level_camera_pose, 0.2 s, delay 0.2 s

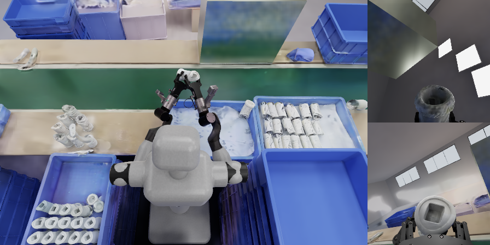R 51 873 747, -32 -32 89, 81 39 44, 60. L 19 895 770, 51 -43 75, -65 -76 1, 55. Camera 1237, 1 88 47, 100 -1 0
R513718437468468589581539544060 L505724443551457575435424501055

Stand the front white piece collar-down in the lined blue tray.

R512718437467468589581539544017 L505724443551457575435424501014
